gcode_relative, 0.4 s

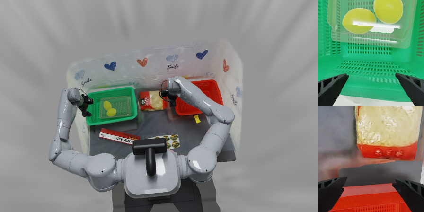R 499 -146 96, 14 7 -99, 99 0 14, 79. L 470 430 97, 15 -9 -99, -98 -15 -13, 79. Camera -109 -36 1195, 46 -1 -89, -7 -100 -2

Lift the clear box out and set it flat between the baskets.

T1 G91 G1 X-3.1 Y49.7 Z30.7 A-0.1 B0.2 C0.5 S50.4
T2 G91 G1 X-0.9 Y-11.9 Z0.0 A-3.7 B-1.4 C-3.8 S49.8
